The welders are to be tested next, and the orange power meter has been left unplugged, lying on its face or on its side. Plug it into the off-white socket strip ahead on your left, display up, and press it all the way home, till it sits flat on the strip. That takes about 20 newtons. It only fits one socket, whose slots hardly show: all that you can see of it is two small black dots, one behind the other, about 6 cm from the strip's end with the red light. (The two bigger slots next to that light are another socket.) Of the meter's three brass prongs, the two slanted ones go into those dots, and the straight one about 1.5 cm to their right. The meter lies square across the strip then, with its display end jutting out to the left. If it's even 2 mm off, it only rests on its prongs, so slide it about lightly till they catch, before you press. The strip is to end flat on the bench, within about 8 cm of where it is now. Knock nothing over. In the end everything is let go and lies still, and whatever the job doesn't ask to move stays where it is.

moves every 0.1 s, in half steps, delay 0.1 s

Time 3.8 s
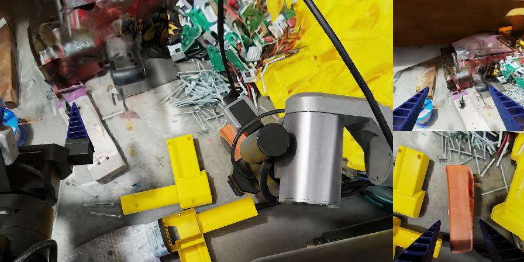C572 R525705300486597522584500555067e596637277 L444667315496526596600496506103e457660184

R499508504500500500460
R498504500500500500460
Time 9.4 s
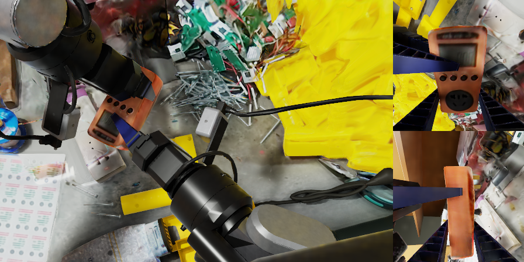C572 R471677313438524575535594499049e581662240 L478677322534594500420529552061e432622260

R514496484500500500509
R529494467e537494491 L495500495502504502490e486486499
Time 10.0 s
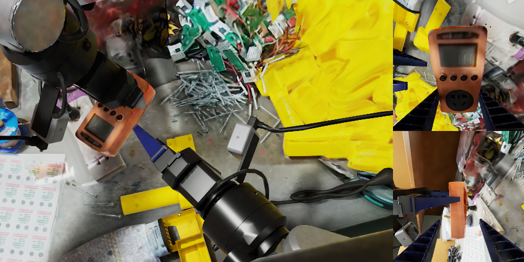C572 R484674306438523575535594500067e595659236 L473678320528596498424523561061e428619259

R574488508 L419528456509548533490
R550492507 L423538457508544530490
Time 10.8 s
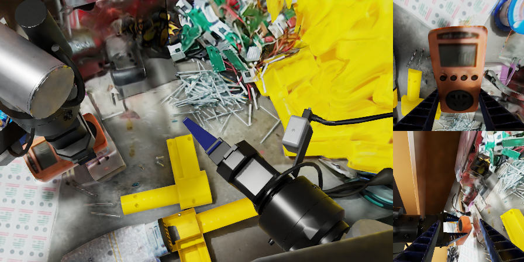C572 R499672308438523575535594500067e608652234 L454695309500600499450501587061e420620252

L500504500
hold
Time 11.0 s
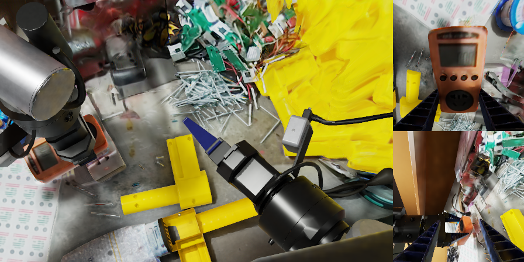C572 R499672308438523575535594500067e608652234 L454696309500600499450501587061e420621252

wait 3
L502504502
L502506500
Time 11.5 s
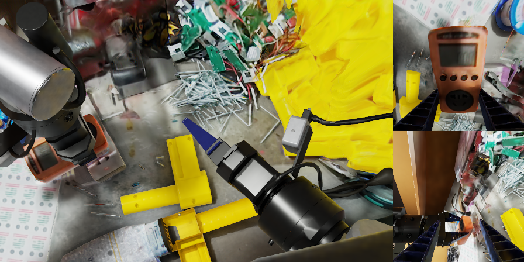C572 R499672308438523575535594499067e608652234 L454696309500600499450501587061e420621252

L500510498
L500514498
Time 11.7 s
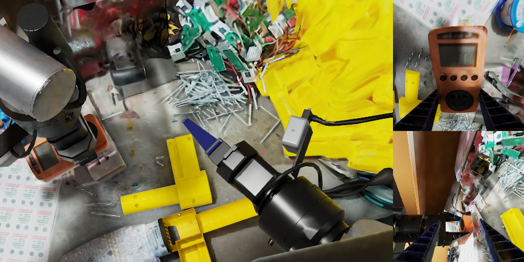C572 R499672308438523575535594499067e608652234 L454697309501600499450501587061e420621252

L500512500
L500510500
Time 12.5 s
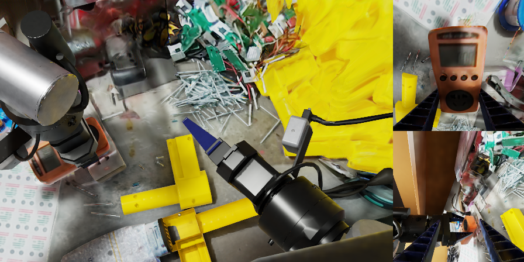C572 R499672308438523575535594499067e608652234 L454700309500600499450501587061e421622251

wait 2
L500504500
L500508500
L500512500
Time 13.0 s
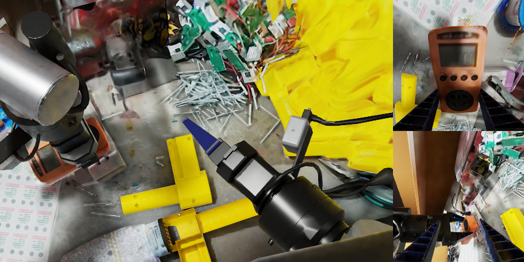C572 R499672308438523575535594499067e608652234 L454701309500600499450501587061e421623251

L500512500
L500510500
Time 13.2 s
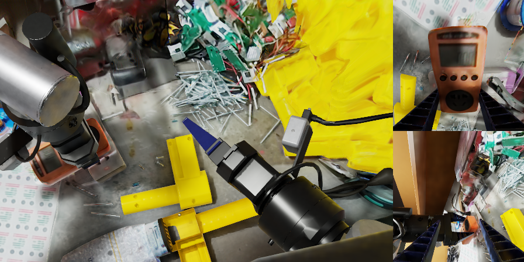C572 R499672308438523575535594499067e608652234 L454702309501600499450501587061e421623251

L500512498
L500512498
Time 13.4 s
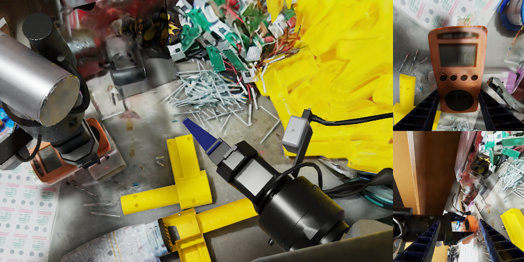C572 R499672308438523575535594499067e608652234 L454702309501600499450501587061e421623251

L500512498
L500506498
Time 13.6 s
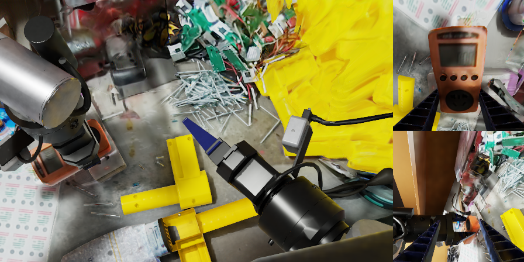C572 R499672308438523575535594499067e608652234 L454703309500600500450501587061e421624251

L500506498
L500502498
L500500498
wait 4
L500500498500500500521
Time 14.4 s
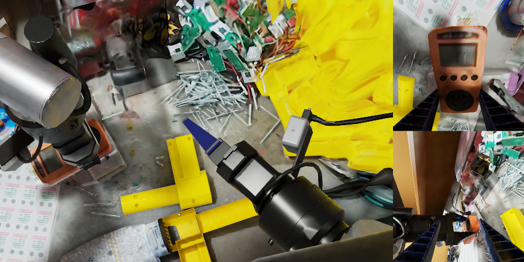C572 R499672308438523575535594499067e608652234 L454703309500600500450501587061e421624251

L500500498500500500521
L500500500500500500517
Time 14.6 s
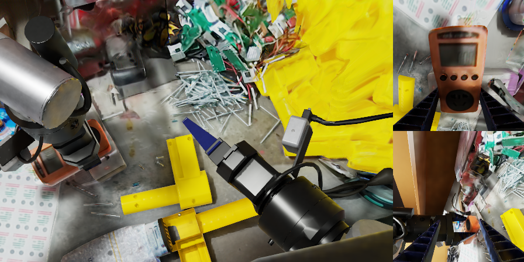C572 R499672308438523575535594499067e608652234 L454703309501600500450501587071e421624251

hold
hold
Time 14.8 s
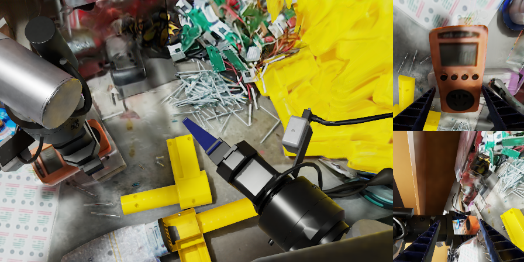C572 R499672308438523575535594499067e608652234 L454703309501600499451501587081e421624251

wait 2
L498494500
L500488500
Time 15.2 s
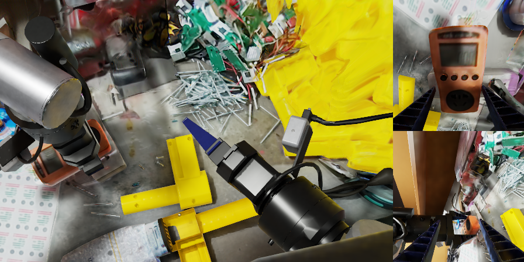C572 R499672308438523575535594499067e608652234 L454703309500600499450501587081e421624251

L502470500
L503456503
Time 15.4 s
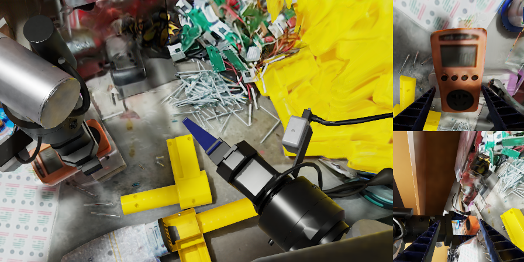C572 R499672308438523575535594499067e608652234 L454702309500600499450501587081e421623251

L501440504
L503432503
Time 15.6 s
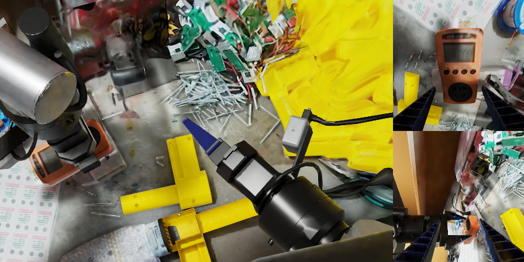C572 R499672308438523575535594499067e608652234 L454697309500600499450501587081e420621251

L503436505
L503448503
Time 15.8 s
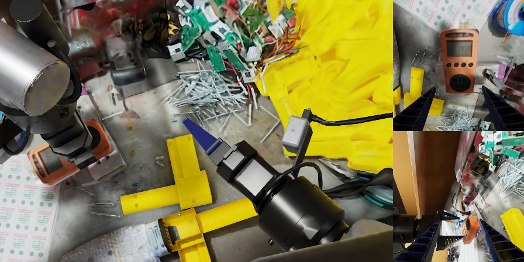C572 R499672308438523575535594499067e608652234 L454690309500600499450501587081e419618252

L502464502
L502476502
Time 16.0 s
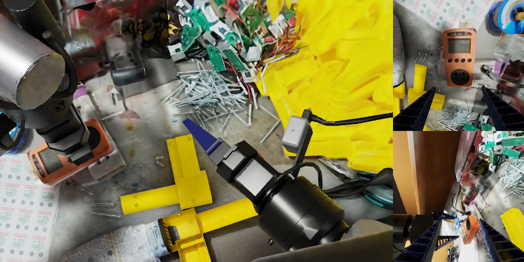C572 R499672308438523575535594499067e608652234 L454686309500600499450501587081e418616252

L502488502e494482501
L502494502e494486501
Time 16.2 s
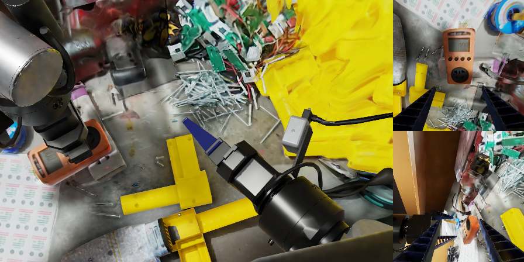C572 R499672308438523575535594499067e608652234 L454684309500600499450501587081e418615252

hold
hold
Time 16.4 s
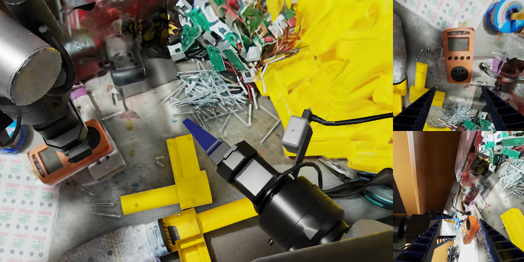C572 R499672308438523575535594499067e608652234 L454683309500600499450501587081e418613253

hold
hold
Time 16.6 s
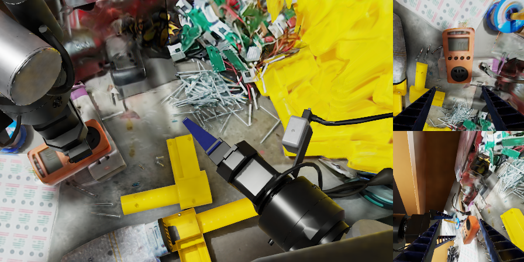C572 R499672308438523575535594499067e608652234 L454683309500600499450501587081e418613253

hold
hold
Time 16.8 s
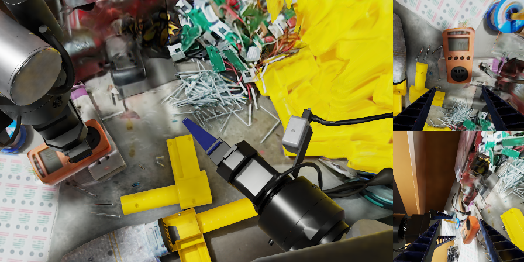C572 R499672308438523575535594499067e608652234 L454683309500600499450501587081e418613253

hold
hold
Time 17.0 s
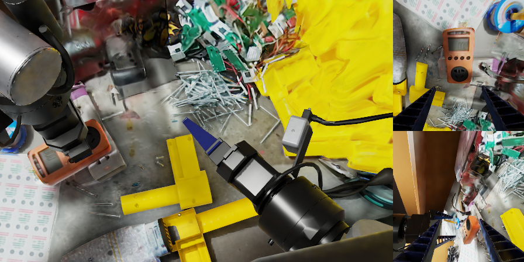C572 R499672308438523575535594499067e608652234 L454683309500600499450501587081e418613253

hold
hold
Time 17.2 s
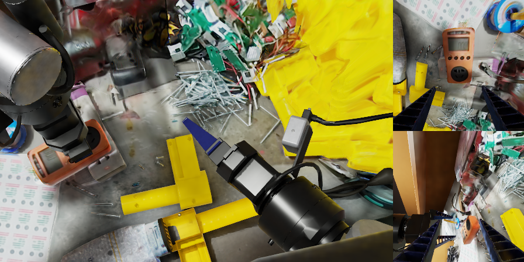C572 R499672308438523575535594499067e608652234 L454683309500600499450501587081e418613253

hold
hold
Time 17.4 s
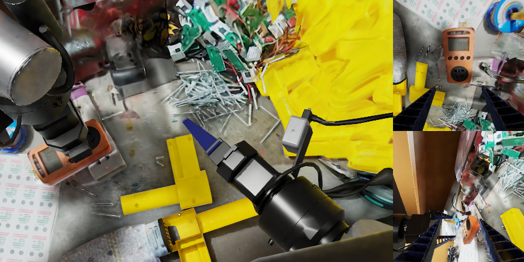C572 R499672308438523575535594499067e608652234 L454683309500600499450501587081e418613253

hold
hold
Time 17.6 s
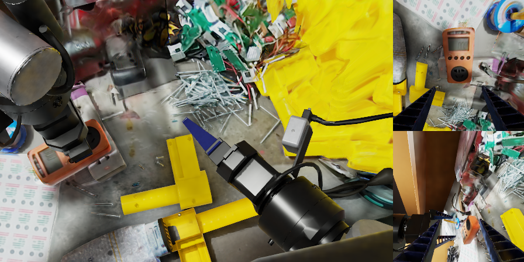C572 R499672308438523575535594499067e608652234 L454683309500600499450501587081e418613253

done
